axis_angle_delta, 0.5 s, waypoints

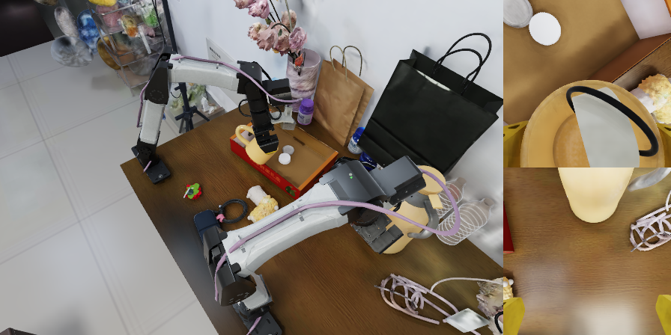R 275 -359 308, 45 1 -89, -3 -100 -2, 94. L 323 35 158, 7 -27 -96, -43 -88 22, 82. Camera -99 -452 909, 35 47 -81, 80 -59 0

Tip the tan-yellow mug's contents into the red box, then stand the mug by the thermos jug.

right position: 0.0 0.0 0.0
left position: -1.0 -2.7 2.0; rotation: -0.92 0.39 -0.04 27.2; gripper: 6.8
